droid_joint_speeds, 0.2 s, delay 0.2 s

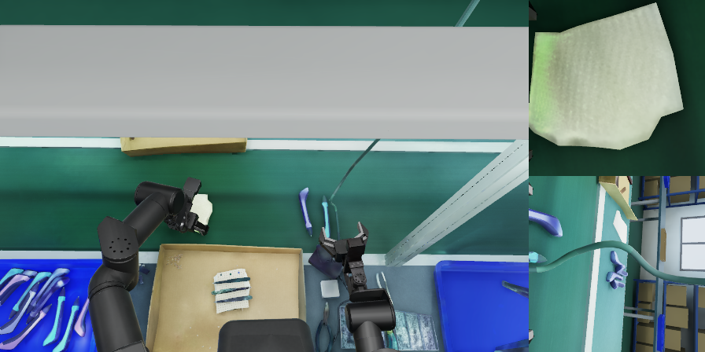R joints 18 -10 1 -108 -8 10 4, 462 -233 125, 95 13 -27, 14 -99 2, 107. L joints -71 28 -102 -47 101 58 10, 479 262 -2, 1 -1 -100, -27 -96 0, 107. Camera 67 -5 1356, 41 1 -91, 1 -100 0

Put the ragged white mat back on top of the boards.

[0.00, 0.00, 0.00, 0.00, 0.00, 0.00, 0.00, 0.00, 0.02, -0.05, -0.03, 0.09, -0.04, -0.03, -0.05, 0.10]
